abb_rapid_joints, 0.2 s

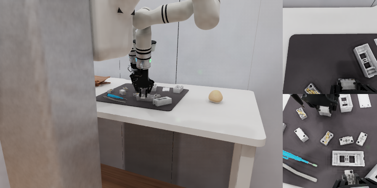R joints 47 108 27 101 24 -78 -99, 265 -39 47, 30 12 -95, 27 -96 -3, 20. L joints -69 -117 125 40 139 62 -231, 445 63 35, 28 0 -96, -1 -100 0, 36. Camera -517 -386 295, 87 40 -28, 41 -91 0
T_ROB_R: MoveAbsJ [46.7,107.8,26.5,101.0,24.3,-77.6,-99.3], vmax, fine, tool0;
T_ROB_R: g_MoveTo 19.9;
T_ROB_L: MoveAbsJ [-68.9,-116.5,124.7,39.8,138.6,62.2,-230.7], vmax, fine, tool0;
T_ROB_L: g_MoveTo 35.7;

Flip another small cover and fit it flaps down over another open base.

T_ROB_R: MoveAbsJ [46.8,102.7,33.6,101.8,34.6,-74.4,-103.1], vmax, fine, tool0;
T_ROB_R: g_MoveTo 8.3;
T_ROB_L: MoveAbsJ [-70.2,-115.4,129.0,39.2,134.4,60.7,-232.1], vmax, fine, tool0;
T_ROB_L: g_MoveTo 49.5;
